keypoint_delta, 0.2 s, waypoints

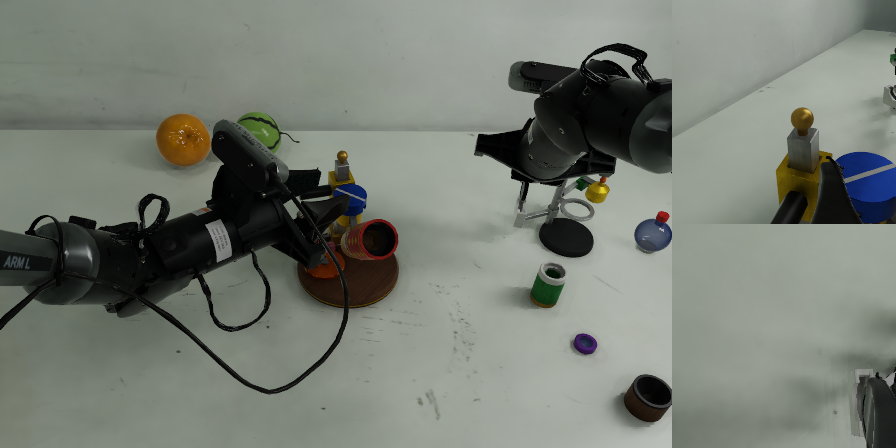R 240 410 550, 14 78 62, 97 2 -24, 4. L -8 381 470, 74 15 66, 65 11 -75, 42. Camera 527, 1 67 74, 100 -1 0

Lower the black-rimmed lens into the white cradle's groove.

R502509506511498501502497503 L500500500497499503503501497
